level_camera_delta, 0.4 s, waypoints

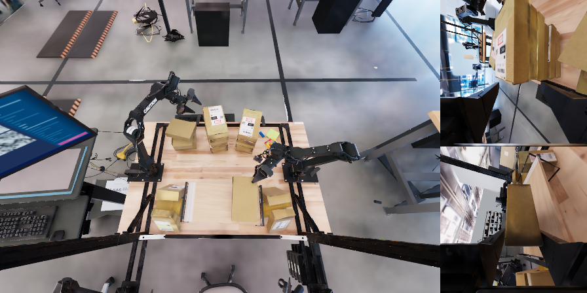R 157 801 192, -72 24 -65, 4 95 31, 51. L -144 768 619, 82 57 -9, -58 81 -13, 72. Camera 1051, -1 90 43, 100 1 0

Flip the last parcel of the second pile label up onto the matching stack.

R508443537546527546483 L500500500500500500501
